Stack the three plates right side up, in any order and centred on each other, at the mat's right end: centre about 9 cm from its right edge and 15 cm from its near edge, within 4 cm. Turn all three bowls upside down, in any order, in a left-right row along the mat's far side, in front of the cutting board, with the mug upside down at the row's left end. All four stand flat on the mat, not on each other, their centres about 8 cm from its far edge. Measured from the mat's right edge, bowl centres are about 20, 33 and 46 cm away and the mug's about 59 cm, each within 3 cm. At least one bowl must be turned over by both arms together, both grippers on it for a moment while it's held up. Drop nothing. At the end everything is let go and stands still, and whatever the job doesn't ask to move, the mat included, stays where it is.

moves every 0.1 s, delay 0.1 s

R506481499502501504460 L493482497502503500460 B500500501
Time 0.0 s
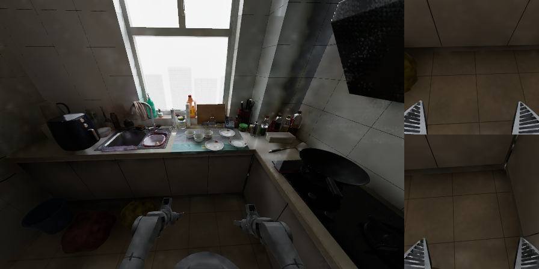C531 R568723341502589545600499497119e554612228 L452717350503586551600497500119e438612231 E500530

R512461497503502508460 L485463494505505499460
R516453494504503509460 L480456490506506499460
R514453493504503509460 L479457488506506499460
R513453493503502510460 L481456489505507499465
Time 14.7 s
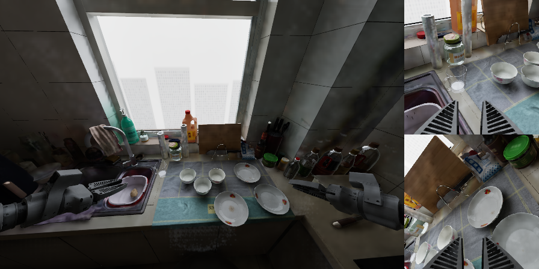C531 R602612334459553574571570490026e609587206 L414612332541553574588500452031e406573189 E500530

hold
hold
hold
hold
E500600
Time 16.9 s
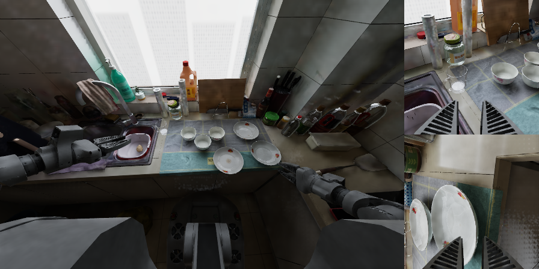C549 R604644323486568572513574433026e574583192 L413604338541553574587500451031e405565195 E500549

hold
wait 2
R499506504
R498510508
R498510511
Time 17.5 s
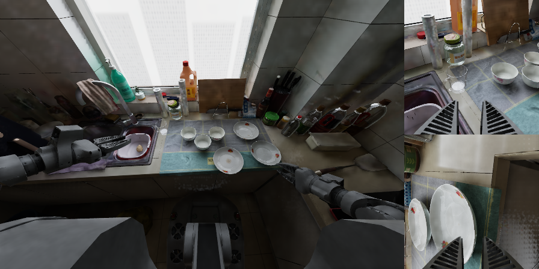C549 R603645323486568572513573433026e573584192 L413604338541553574587500451031e405565195 E500549

R499510512
R499510513
R499509512
R499508511
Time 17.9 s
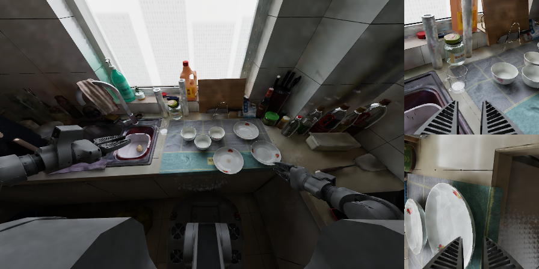C549 R603650327486568572513573433026e573586196 L413604338541553574587500451031e405565195 E500549

R499508510
R500508510e505504507
R500505508e505502504
R501505506
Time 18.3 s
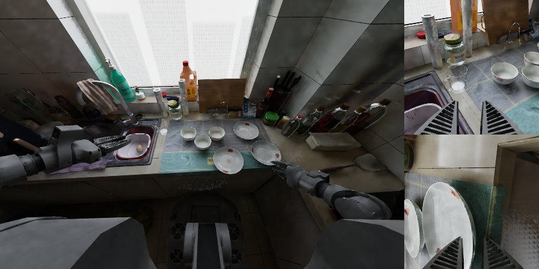C549 R602653330486568572513573433026e573588198 L413604338541553574587500451031e405565195 E500549

R500505506
R500503505
R500501503500500500474
R500501502500500500474
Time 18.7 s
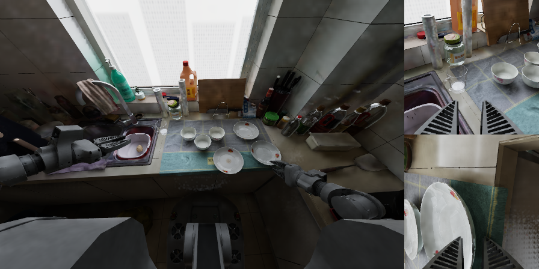C549 R602654332486568572513573433017e574589199 L413604338541553574587500451031e405565195 E500549

R501501502500500500492
R501499502500500500494
R500499502500500500494
R500499501500500500494
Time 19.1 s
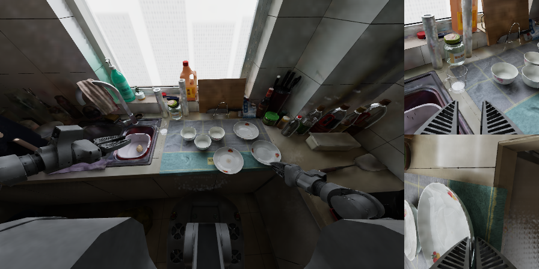C549 R602655332486568572513573433006e574589199 L413604338541553574587500451031e405565195 E500549

R500484501
R500469501
R500476501
R499492499
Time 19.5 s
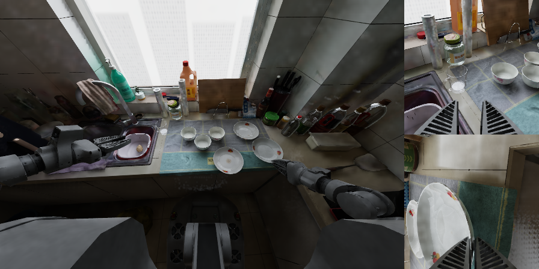C549 R602648332486568572513573433006e575588199 L413604338541553574587500451031e405565195 E500549

hold
hold
hold
hold
hold
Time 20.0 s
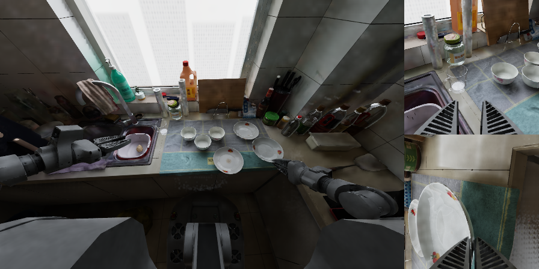C549 R602647332486568572513573433006e575588199 L413604338541553574587500451031e405565195 E500549

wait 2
R504501506499502499495e498505507
R511501517497507499495e493513519
R511499523497509499495e491516524
R506496517499505500495e494510516
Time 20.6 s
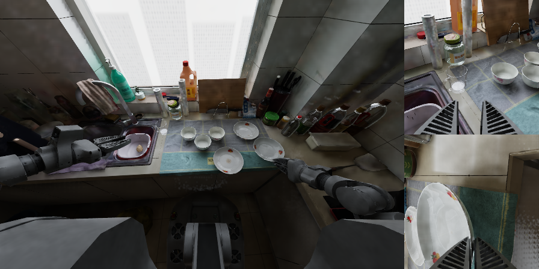C549 R604648335491571570509570430006e574590201 L413604338541553574587500451031e405565195 E500549

R501497507
R500499502
hold
hold
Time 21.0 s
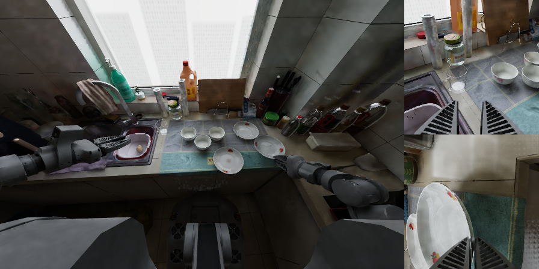C549 R605647338493571570507570429006e573592205 L413604338541553574587500451031e405565195 E500549

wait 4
R500506501
R499512502
R499512501
R499511501e509494492
R500511501e512493491
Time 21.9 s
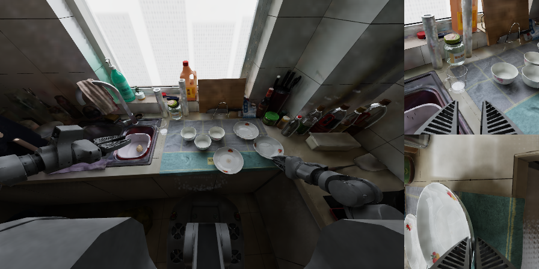C549 R605650339492571570507571430006e573592205 L413604338541553574587500451031e405565195 E500549

R502512498
R501510498
R501506499499500499521
R501503499499500499521e504497496
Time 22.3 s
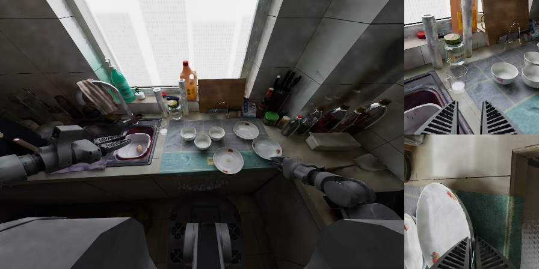C549 R605653339492571570507571429007e575591204 L413604338541553574587500451031e405565195 E500549

R501502499500500499517e504497496
R501502498
R500503497
R500503497
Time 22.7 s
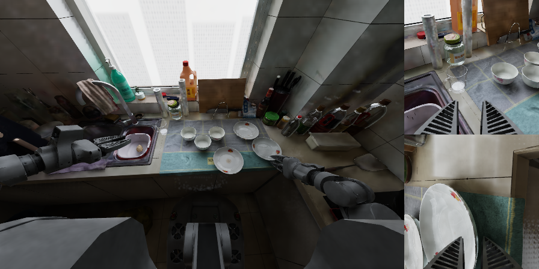C549 R605653339493571570507571430024e576591203 L413604338541553574587500451031e405565195 E500549

R500502498
R501496493
R502489488
R503477479
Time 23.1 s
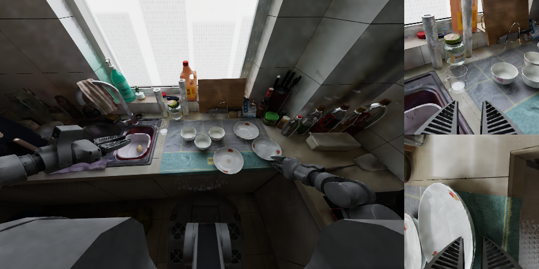C549 R605653337493571570508570429024e576590201 L413604338541553574587500451031e405565195 E500549

R501469473
R496478485499501500500e508482478
R491490500499502500500e508489488
R490493508500502500500
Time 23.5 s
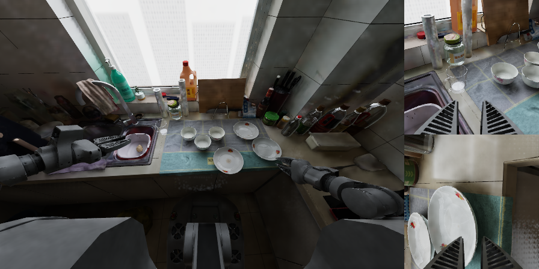C549 R605644331494571570507570429024e577585195 L413604338541553574587500451031e405565195 E500549

R492492510501502500500
R493492511501502500500
R493492511501502500500e508498500
R493492512501503500500e511496499
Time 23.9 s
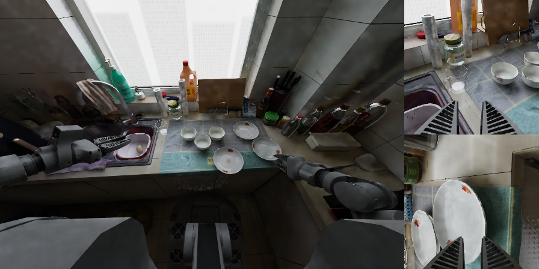C549 R601641334496571570505570429024e577585195 L413604338541553574587500451031e405565195 E500549

R494492511
R493492511500502500500
R492491512501502500500
R492490513502503500500e509500503
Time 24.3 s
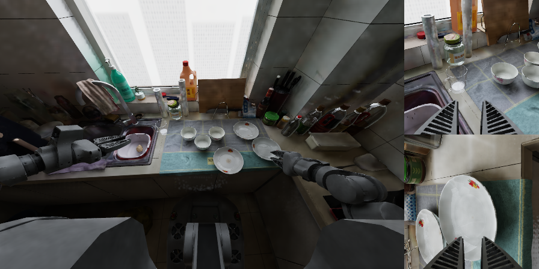C549 R598639338498571570503570429024e580585196 L413604338541553574587500451031e405565195 E500549

R493491512e514497502
R494495511501502499500
R493499511500502499500
R492498514501503500500e508504509
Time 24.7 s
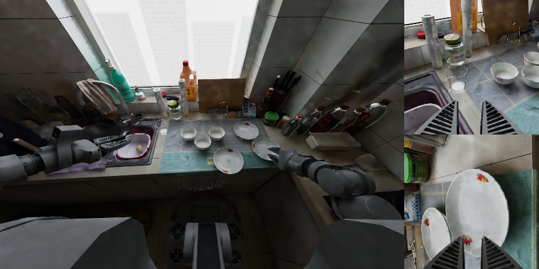C549 R595638342500571571500571429024e582585197 L413604338541553574587500451031e405565195 E500549

R492497515501503500500e511503509
R493497515501502499500
R492497515501502500500
R492497515502503500500
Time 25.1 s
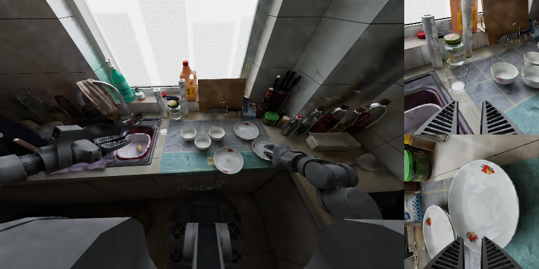C549 R591638347502571571498571429024e584587201 L413604338541553574587500451031e405565195 E500549

R493498514501503500500e508505512
R496499509e515500508
R498498510501502499500
R493500511
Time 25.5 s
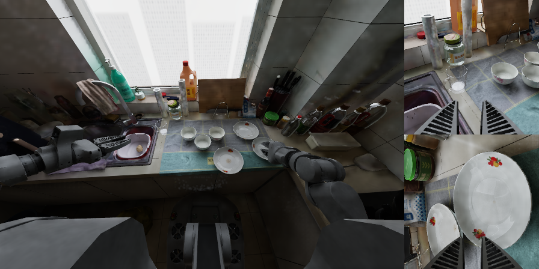C549 R588638351505570571496571430024e585589205 L413604338541553574587500451031e405565195 E500549

R492499514501503500500
R492499514501504500500e506506516
R493498515501503500500e508505517
R496497515501503499500
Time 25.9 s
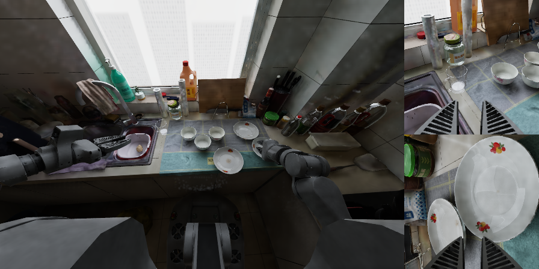C549 R584639355507570571493572431024e585592210 L413604338541553574587500451031e405565195 E500549

R493498515501503500500
R492498515501503500500e500507517
R496498510e506503512
R498497511502502500500
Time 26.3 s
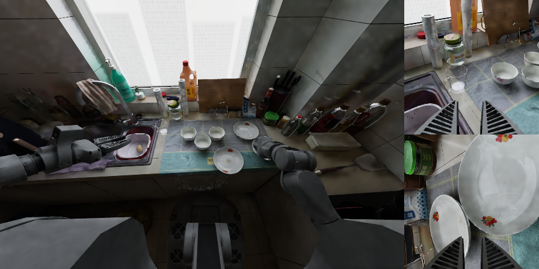C549 R581639359509570571491572431024e585595216 L413604338541553574587500451031e405565195 E500549

R495499512501502500500
R493499514501503500500
R493498514501503500500
R493498512e500505517
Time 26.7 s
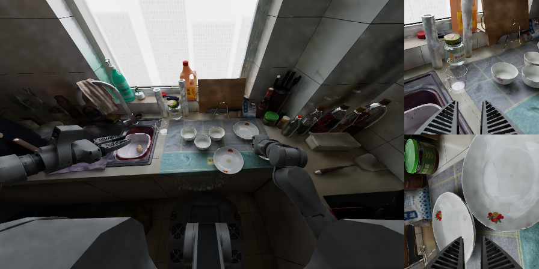C549 R578639363512569571490572432024e584596220 L413604338541553574587500451031e405565195 E500549

R494498511501502500500e508502517
R497498511501503499500
R499498511
R500496510
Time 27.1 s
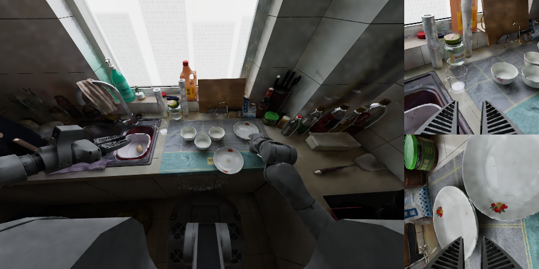C549 R575640366513569572487573433024e587597227 L413604338541553574587500451031e405565195 E500549

R499497509500502500500
R500497509
R504494510e517494522
R503497508e506498510
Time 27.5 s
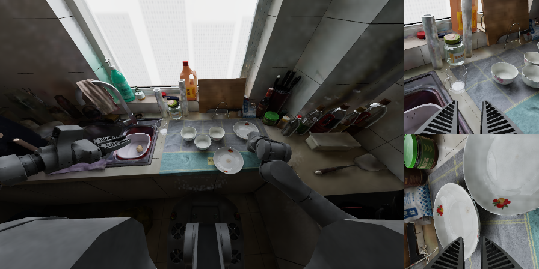C549 R573640368514569571486573433024e597595235 L413604338541553574587500451031e405565195 E500549

R501502504
R500505501
R499504501
R499505500
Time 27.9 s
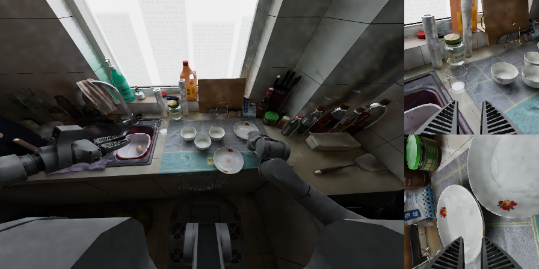C549 R574640370515568572486573433024e598594237 L413604338541553574587500451031e405565195 E500549

R499505499e505498502
R499505499e506497503
R502502501
R501501502
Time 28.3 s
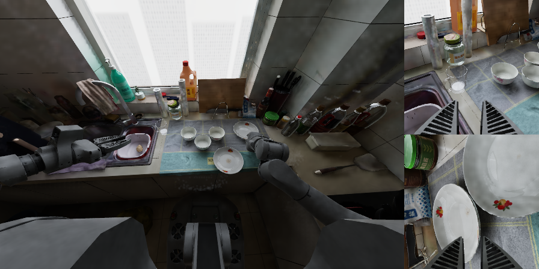C549 R574642369515568571486573433024e599594237 L413604338541553574587500451031e405565195 E500549

R500503501
R500504500
R499504500
R499504500
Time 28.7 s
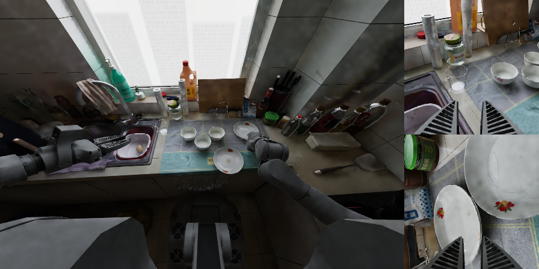C549 R574642370515568572486573433024e599593238 L413604338541553574587500451031e405565195 E500549

R499505499e504498503
R498505499e505498503
R501502501
R501501502
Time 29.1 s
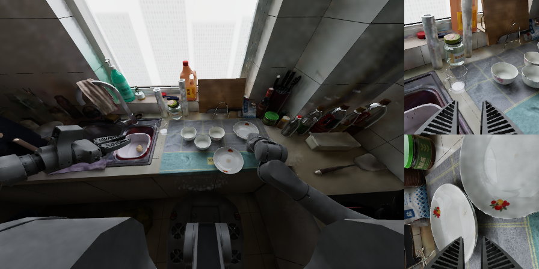C549 R574644369515568571486573433024e600593238 L413604338541553574587500451031e405565195 E500549

hold
hold
hold
hold
hold
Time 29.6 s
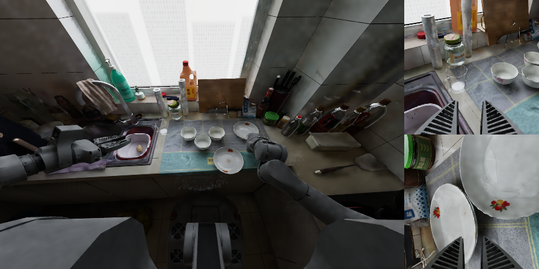C549 R574644369515568571486573433024e600593238 L413604338541553574587500451031e405565195 E500549

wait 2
R501504504
R502509508
R502510511
R501510511
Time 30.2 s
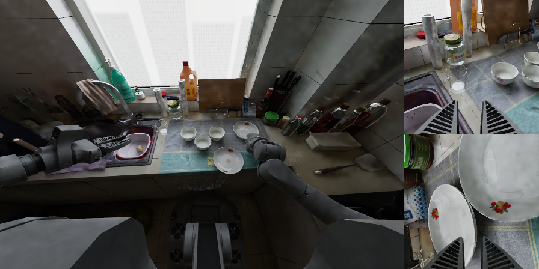C549 R574646371515569571486573433024e599594239 L413604338541553574587500451031e405565195 E500549

R501510511
R501508509
R501508510
R501509511
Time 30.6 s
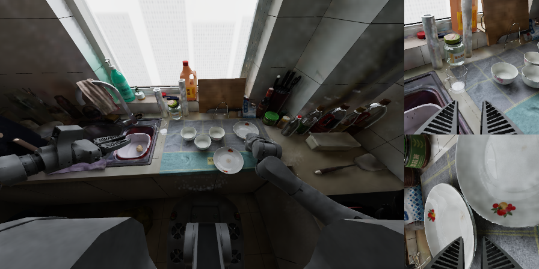C549 R575650375515569571486573433024e597595240 L413604338541553574587500451031e405565195 E500549

R501508509e502499508
R501506507e503498508
R503504507
R502503504501501500475
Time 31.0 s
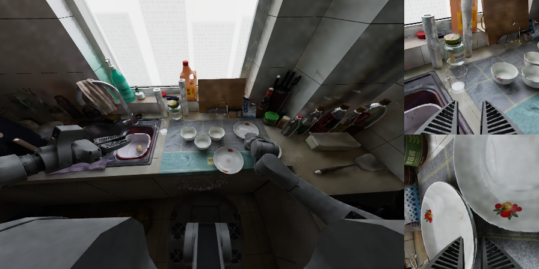C549 R576654378515568571486573433024e597595243 L413604338541553574587500451031e405565195 E500549

R499501501500500500475
R498501499500500500491
R498501499500500500493
R498501499500500500493
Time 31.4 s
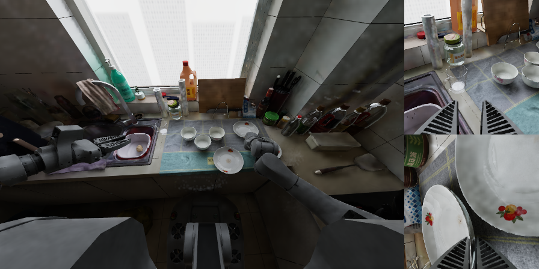C549 R576654379515568572486573434007e597595243 L413604338541553574587500451031e405565195 E500549

R499501499500500500493
R499486499
R500471499
R506457493501497500493
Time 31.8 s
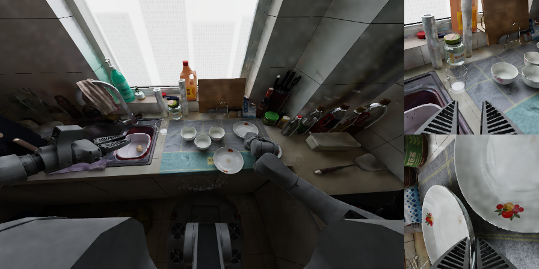C549 R576652378515569571485572432007e598594243 L413604338541553574587500451031e405565195 E500549

R514450487503494499493
R510472487502495499493e531479488
R501495491500497499493e515489495
hold
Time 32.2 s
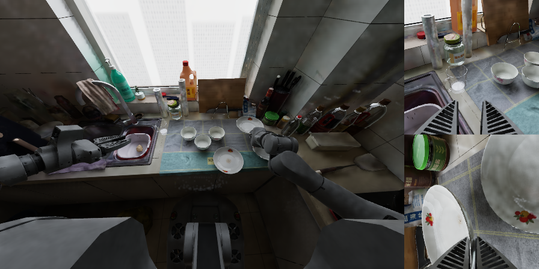C549 R579638375512568573489574433007e608588241 L413604338541553574587500451031e405565195 E500549

R500497502
R500497501
R500497501
R500498501
hold
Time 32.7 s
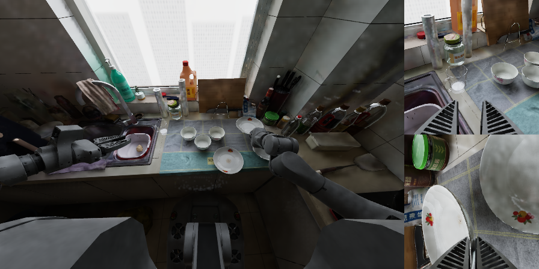C549 R579638374512567573490574433007e609587241 L413604338541553574587500451031e405565195 E500549

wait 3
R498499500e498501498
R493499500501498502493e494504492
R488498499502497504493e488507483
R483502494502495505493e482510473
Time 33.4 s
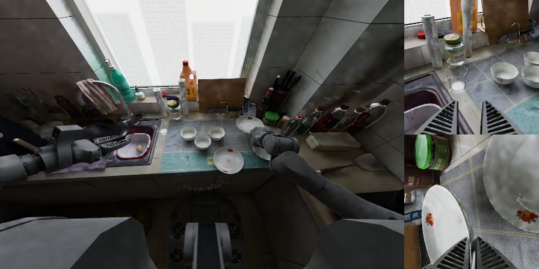C549 R578636375510566575489575435004e607588239 L413604338541553574587500451031e405565195 E500549

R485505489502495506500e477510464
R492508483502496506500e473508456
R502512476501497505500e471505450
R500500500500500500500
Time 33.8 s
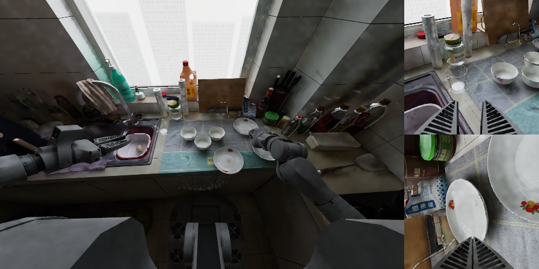C549 R577634374502561579488579439000e599592228 L413604338541553574587500451031e405565195 E500549

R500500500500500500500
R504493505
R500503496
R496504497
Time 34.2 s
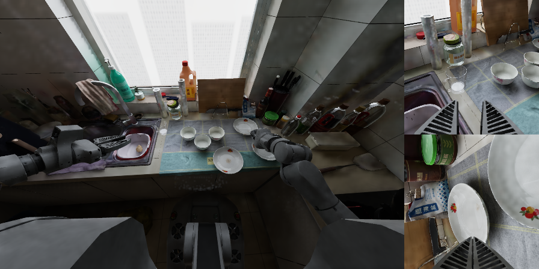C549 R578634374502560580487579440000e595593223 L413604338541553574587500451031e405565195 E500549

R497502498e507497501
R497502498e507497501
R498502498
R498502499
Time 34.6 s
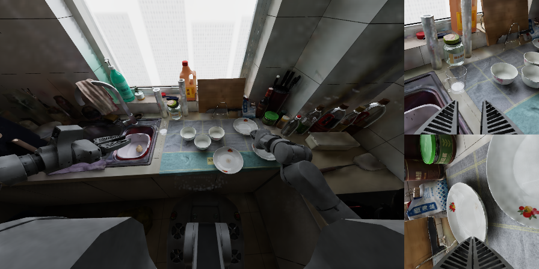C549 R578634373502561580487579440000e597592223 L413604338541553574587500451031e405565195 E500549

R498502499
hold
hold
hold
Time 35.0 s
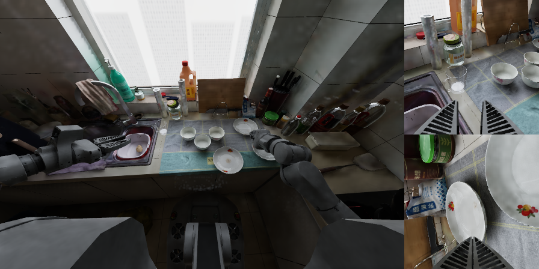C549 R577634373502561579487579440000e597592223 L413604338541553574587500451031e405565195 E500549

hold
hold
R500500500500500500526
R500500500500500500526
R500500500500500500520
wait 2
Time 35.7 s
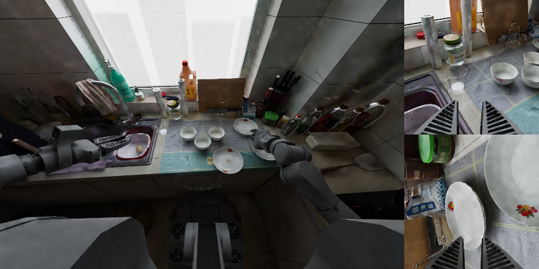C549 R577634373502561579487579440024e597592224 L413604338541553574587500451031e405565195 E500549

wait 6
R498503503e500501506
R493510508497502500500e502504520
R491517513495505498500e504506538
R497514519495507495500e506505549
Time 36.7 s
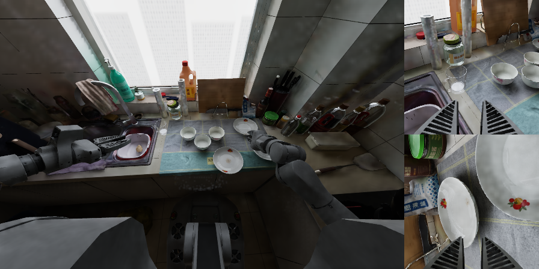C549 R573639373502564577486576436024e597593228 L413604338541553574587500451031e405565195 E500549

R506508522496507494500e508501552
R514501521499507493500e509497546
R515496517501506494500e507496531
R511492512501503497500e503498516
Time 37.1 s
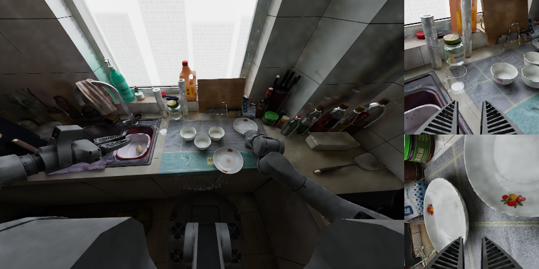C549 R573646377513569571486572432024e600593244 L413604338541553574587500451031e405565195 E500549

R506493507
R503496503
R502498502
R502498502
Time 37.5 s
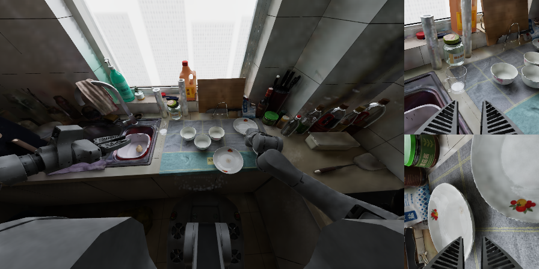C549 R575645379515569571486573433024e601593247 L413604338541553574587500451031e405565195 E500549

R502498502
R502498501
hold
hold
hold
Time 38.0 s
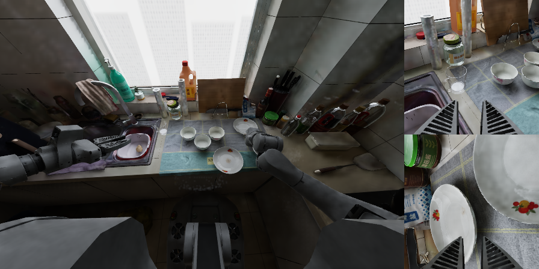C549 R575644379515568572486573433024e601593247 L413604338541553574587500451031e405565195 E500549

hold
R501504504
R502509509
R501512510
R500511511
R500511511
